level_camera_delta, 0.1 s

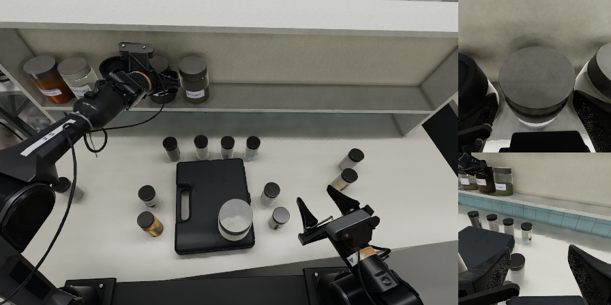R 214 493 180, -32 23 92, 93 -9 35, 71. L -195 458 514, 0 59 80, 100 0 0, 96. Camera 694, 3 86 52, 100 -3 0

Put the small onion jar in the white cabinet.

R488467530498501508499 L501482462500500500501
